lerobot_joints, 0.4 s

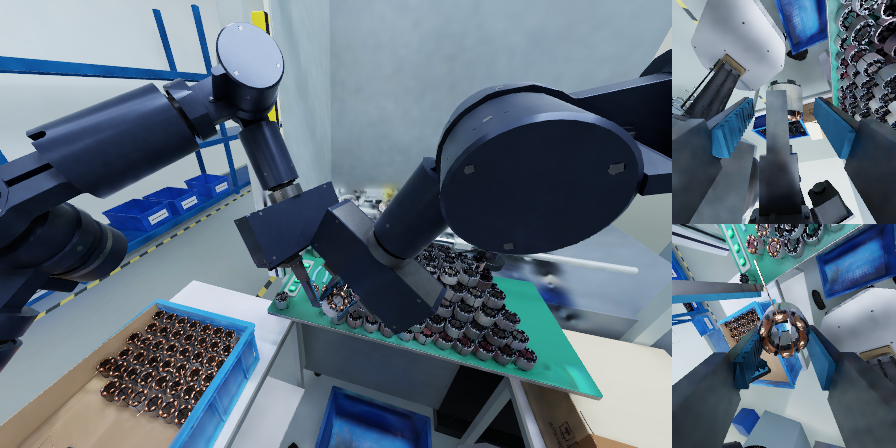R joints 51 96 150 85 141 -45 -71, 397 -1 440, 25 38 -89, -57 -68 -46, 35. L joints -35 107 6 -31 -149 102 -110, 414 12 457, -30 -36 -88, 77 -64 0, 52. Torso joints 491. Base. Camera 143 0 739, 86 -1 -51, -1 -100 0
{"right_j1.pos": 50.7, "right_j2.pos": 96.0, "right_j3.pos": 150.4, "right_j4.pos": 84.8, "right_j5.pos": 141.0, "right_j6.pos": -45.2, "right_j7.pos": -70.9, "right_grip.pos": 38, "left_j1.pos": -34.7, "left_j2.pos": 106.5, "left_j3.pos": 5.6, "left_j4.pos": -31.1, "left_j5.pos": -149.3, "left_j6.pos": 102.2, "left_j7.pos": -109.6, "left_grip.pos": 57, "t1.pos": 491.2, "forward.pos": 0.0, "left.pos": 0.0, "turn_left.pos": 0.0}

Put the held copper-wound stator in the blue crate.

{"right_j1.pos": 50.7, "right_j2.pos": 96.0, "right_j3.pos": 150.4, "right_j4.pos": 84.8, "right_j5.pos": 141.0, "right_j6.pos": -45.2, "right_j7.pos": -70.9, "right_grip.pos": 0, "left_j1.pos": -32.7, "left_j2.pos": 106.2, "left_j3.pos": 0.7, "left_j4.pos": -33.7, "left_j5.pos": -144.2, "left_j6.pos": 100.9, "left_j7.pos": -112.0, "left_grip.pos": 56, "t1.pos": 491.2, "forward.pos": 0.0, "left.pos": 0.0, "turn_left.pos": 0.0}
